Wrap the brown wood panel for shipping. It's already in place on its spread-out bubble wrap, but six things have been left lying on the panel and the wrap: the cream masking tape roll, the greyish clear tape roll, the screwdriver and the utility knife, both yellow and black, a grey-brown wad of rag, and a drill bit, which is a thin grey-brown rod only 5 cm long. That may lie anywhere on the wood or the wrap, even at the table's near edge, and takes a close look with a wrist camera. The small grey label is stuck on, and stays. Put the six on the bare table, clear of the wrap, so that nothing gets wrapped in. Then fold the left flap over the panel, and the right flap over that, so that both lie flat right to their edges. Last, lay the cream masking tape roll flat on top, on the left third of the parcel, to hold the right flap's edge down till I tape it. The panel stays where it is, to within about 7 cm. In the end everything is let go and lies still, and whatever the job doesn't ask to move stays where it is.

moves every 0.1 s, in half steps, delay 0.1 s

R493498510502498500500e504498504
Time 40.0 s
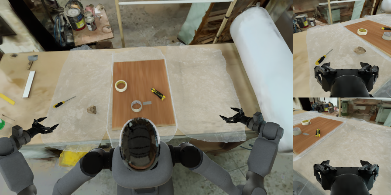C560 R631760374455558567584501555103e622733248 L347759355535557574590502456102e375732231

R471492536504494500500e513496519
R439484570508486501500e525490540
R400472599512478501500e535484561
R367466616514474503500e542476579
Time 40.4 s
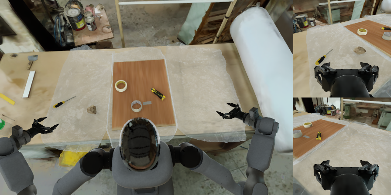C560 R623758384450555567580499560103e625731254 L347759355535557574590502456102e375732231

R334460620516470503500e545466596
R309460614514468505500e544454610
R288464600510470507500e539442621
R279472579506472504500e528430627
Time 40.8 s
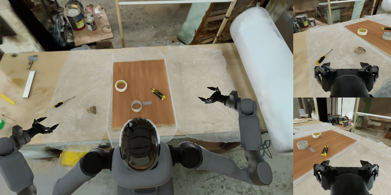C560 R589749408436545562568495573103e634723274 L347759355535557574590502456102e375732231

R277486553500474504500e516416630
R289504532494478502500e504404631
R309532510486484497500e488398625
R342548494485492491500e473386614
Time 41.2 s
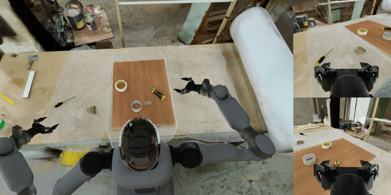C560 R541747420426544550556500583103e635703302 L347759355535557574590502456102e375732231

R381564485483500485500e460382599
R417580478482506479500e449386588
R456588473482510475500e440390574
R490584473482516473500e435398559
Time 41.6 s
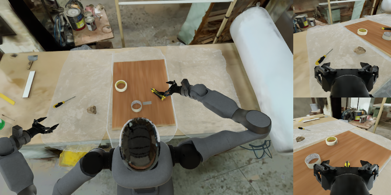C560 R524760419433557548560502580103e628683319 L347759355535557574590502456102e375732231

R520578477486518471500e436410545
R536566481490516473500e439422533
R543552483492516477500e448438524
R541536489495512482500e461456515
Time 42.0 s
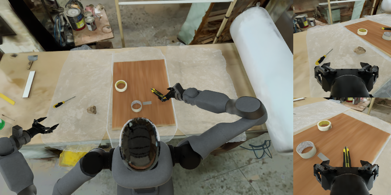C560 R528774416452572550570497571103e616666328 L347759355535557574590502456102e375732231

R525520492497508488500e475474508
R510508497498504494500e490490503
hold
hold
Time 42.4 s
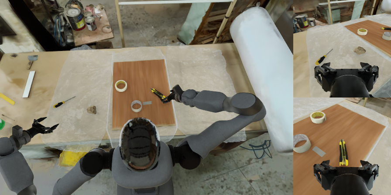C560 R533778415460576551573494568103e611661330 L347759355535557574590502456102e375732231

hold
hold
R489508507500500500460
R481518517500500500460
R478526522500500500470
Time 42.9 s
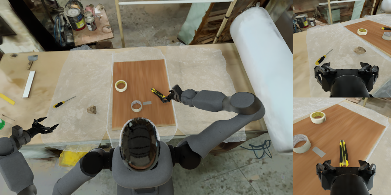C560 R531779416460576551573493568083e610661332 L347759355535557574590502456102e375732231

R480526523500500500490
R480526521
R482528523
R482530523
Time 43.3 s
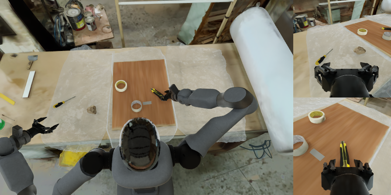C560 R527784420460576551573493568063e606663340 L347759355535557574590502456102e375732231

R484530521
R484530521
R484532523
R486528521
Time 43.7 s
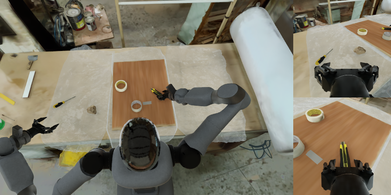C560 R523790424460576551573493568063e602667347 L347759355535557574590502456102e375732231

R489522517
R493514510
R498508504
R502504502500502500460
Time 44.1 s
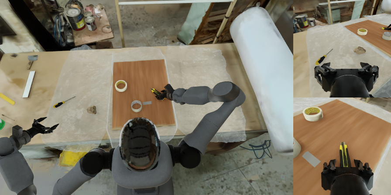C560 R521794426460576551573493568063e600669351 L347759355535557574590502456102e375732231

R502502502500502500460
R498502500500500502460
R498502500500500502463
R500502500500500500463
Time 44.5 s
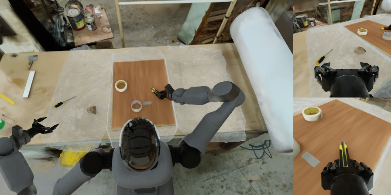C560 R521794427460576551573493567038e600669351 L347759355535557574590502456102e375732231

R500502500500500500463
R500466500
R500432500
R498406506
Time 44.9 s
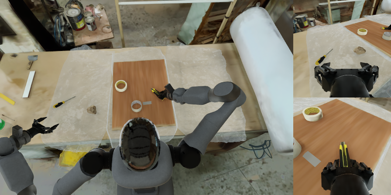C560 R522791426460577550573494568038e600668349 L347759355535557574590502456102e375732231

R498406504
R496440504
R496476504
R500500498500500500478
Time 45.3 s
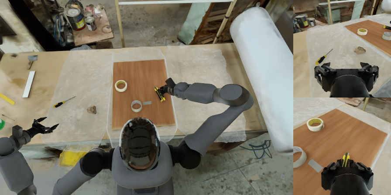C560 R521776427460576551573493567014e602661342 L347759355535557574590502456102e375732231

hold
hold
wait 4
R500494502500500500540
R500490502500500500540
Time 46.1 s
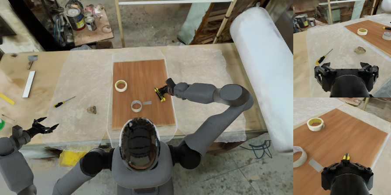C560 R521776427460576551573493568004e602661342 L347759355535557574590502456102e375732231

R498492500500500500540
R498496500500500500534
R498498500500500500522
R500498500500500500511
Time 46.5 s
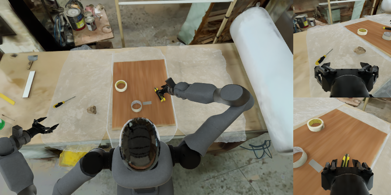C560 R521775427460576551574493567055e602660341 L347759355535557574590502456102e375732231

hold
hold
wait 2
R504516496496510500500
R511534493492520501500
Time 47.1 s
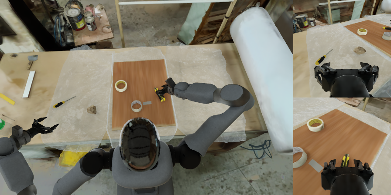C560 R522776427462576552576494565062e602661342 L347759355535557574590502456102e375732231

R509546487488522501500
R509546489488524499500
R503542492490524499500
R499542492490522499500
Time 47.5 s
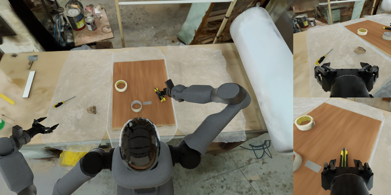C560 R524783426470580552586498552062e600663345 L347759355535557574590502456102e375732231

R498544496494512500500
R498544500
R504536500
R504526498
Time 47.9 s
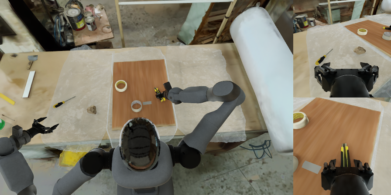C560 R524791425474581552589500545062e598666351 L347759355535557574590502456102e375732231

R504516502
R504512502
R502506502500500500460
R502504500500500500460
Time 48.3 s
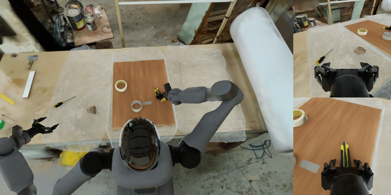C560 R524794425474581552589500545056e597668352 L347759355535557574590502456102e375732231

R502504500500500500460
R502504500500500498464
R502504500500500498464
R502504500498500500464
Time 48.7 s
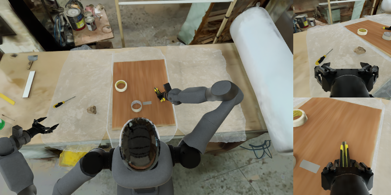C560 R524794426474581552589500545037e597667352 L347759355535557574590502456102e375732231

R502468498
R502434498
R498408506
R496406506
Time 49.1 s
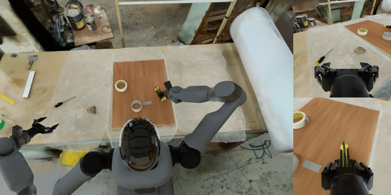C560 R525786425475583550589500545037e598664348 L347759355535557574590502456102e375732231

R496442504
R494476506
hold
hold
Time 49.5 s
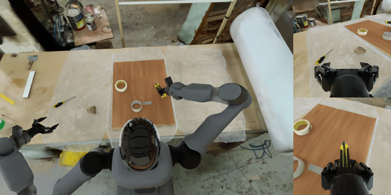C560 R525777426474582551589500545037e600659343 L347759355535557574590502456102e375732231

hold
R503496508e502502500
R518494531504504502490e508508501
R543492569508510505490e514518503
R573492596510514505490e522528504
R609494619510518503490e528536504
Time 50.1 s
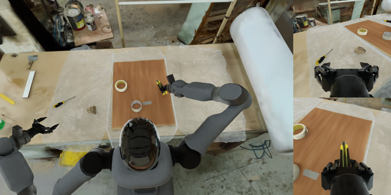C560 R532776437474579556591501541037e603663343 L347759355535557574590502456102e375732231

R645496629510522503490e532542502
R681498632512526501490e534546501
R717504623512528497490e536550497
R749510605510530495490e537552495
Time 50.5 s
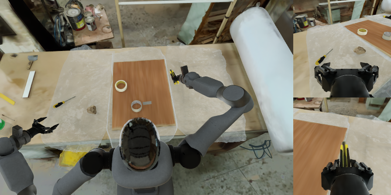C560 R559775459481575563596500529037e608670343 L347759355535557574590502456102e375732231

R777514579509532491490e537554491
R795516549507532486490e537554487
R800516515503532484490e535552485
R796514484501530484490e531548482
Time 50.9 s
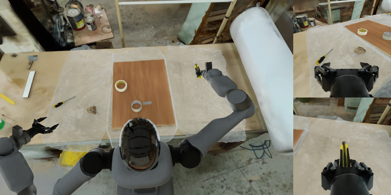C560 R613778472499572569599492509037e616681341 L347759355535557574590502456102e375732231

R778508461499528482490e530544480
R757504441497528482490e526540480
R718498432497524484490e521532482
R678494433497518486490e517526483
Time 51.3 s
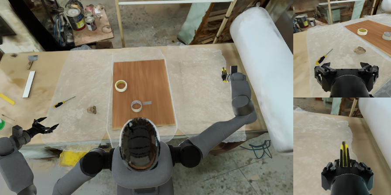C560 R666780464520572566598481491037e621689338 L347759355535557574590502456102e375732231

R631494444497514490490e513520489
R579494466496508494490e506512494
R531496486e502504498
R508496499
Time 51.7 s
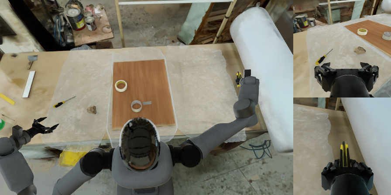C560 R689780454530572562595474484037e624693335 L347759355535557574590502456102e375732231

hold
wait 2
R512516501
R522534502
R526548500
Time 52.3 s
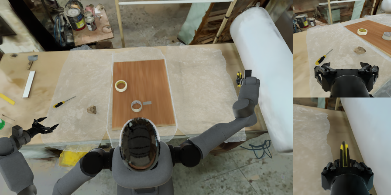C560 R690782455530572563595475484037e623695337 L347759355535557574590502456102e375732231

R528544502
R528542502
R528542500
R518534499
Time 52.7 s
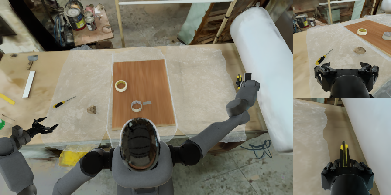C560 R695791455529572563595475484037e621704342 L347759355535557574590502456102e375732231

R510524501
R502512502
R500508502
R500502502502500500523
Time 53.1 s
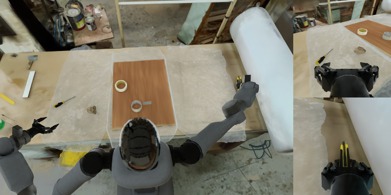C560 R697796455530572562595474484037e619710344 L347759355535557574590502456102e375732231

R500500502502500500523
R500500500500502500520
R500500498500502500507
hold
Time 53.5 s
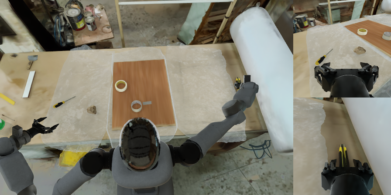C560 R697796455530572563595474484058e619710344 L347759355535557574590502456102e375732231

hold
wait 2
R500474500
R500448500
R484432501500500500487
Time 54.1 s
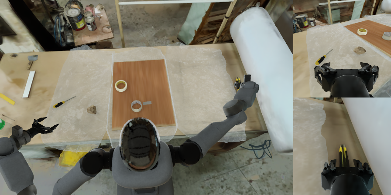C560 R696793455530572563595474484059e620707343 L347759355535557574590502456102e375732231

R464434499500500500487
R448436502502498502490
R444436500
R466464499
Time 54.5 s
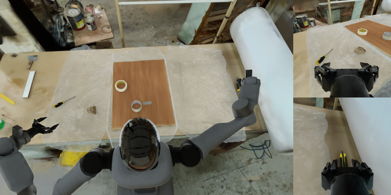C560 R690777454531572562595473483046e623694336 L347759355535557574590502456102e375732231

R484488503
R498506496
hold
hold
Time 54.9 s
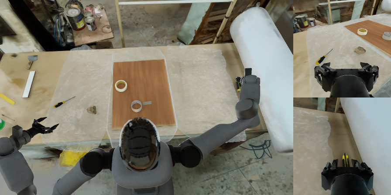C560 R688776454530571563595474484046e624690333 L347759355535557574590502456102e374732231

hold
L509500509500502500500e496500506
L533502535502510502500e485500519
L571504570504522504500e469498542
L613504597504534506500e455492563
L650504610503544508500e446486580
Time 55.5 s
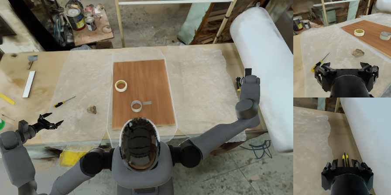C560 R688776454530572563595474484046e624690333 L356760365541557571585505447102e370731237

L682504608505552510500e443478596
L709506594507556513500e444466608
L727508569505558514500e449452616
L738514536503562516500e456436625
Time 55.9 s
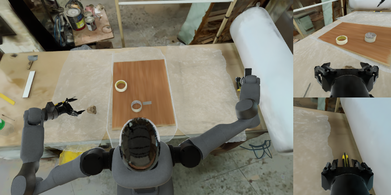C560 R688776454530572563595474484046e624690333 L394761387560559555559514421102e359725257

L731524501503562518500e466418628
L711538464498560520500e481404623
L682550430494556524500e495392616
L645558407492550523500e512382605
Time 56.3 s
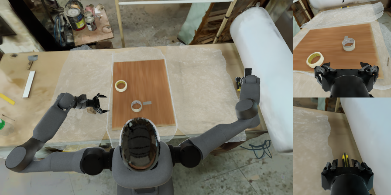C560 R688776454530572563595474484046e624690333 L438767386569567527519519404102e353707283

L607568388490544527500e527366592
L565570379488536527500e539370573
L527564384488528525500e548378556
L498554392488520525500e553386540
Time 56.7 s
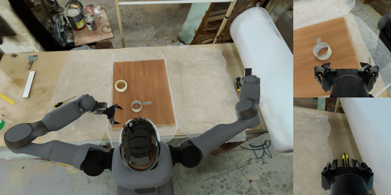C560 R688776454530572563595474484046e624690333 L458780366559580504488514402102e359682301

L481544404488514523500e556400528
L472536420489510519500e553416520
L471526438491504515500e547432512
L475516456495500512500e536450503
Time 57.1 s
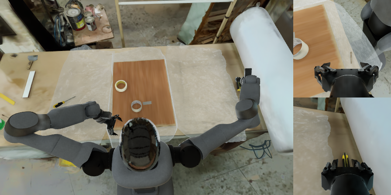C560 R688776454530572563595474484046e624690333 L454788348546588492478503403102e369663307

L484508473497500508500e520472500
L495502486e508490501
L498500496
hold
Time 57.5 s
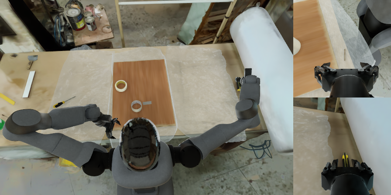C560 R688776454530572563595474484046e624690333 L451790343542590491477500403102e374657307

hold
hold
L504502498500500500460
L508504499500502500460
L510506497500502500460
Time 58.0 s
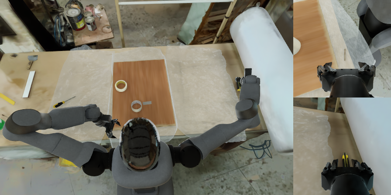C560 R688776454530572563595474484046e624690333 L451790343542590491477501403081e374657307

L508504497500500500460
L508504495500500500462
L510504497500500500475
L510506497498500500490
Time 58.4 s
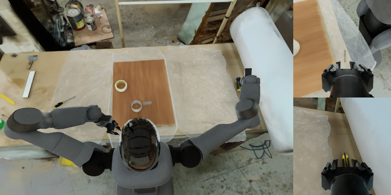C560 R688776454530572563595474484046e624690333 L453791343542590491477501403028e374657309

L508504497
L508504499
L508504501
L510506497
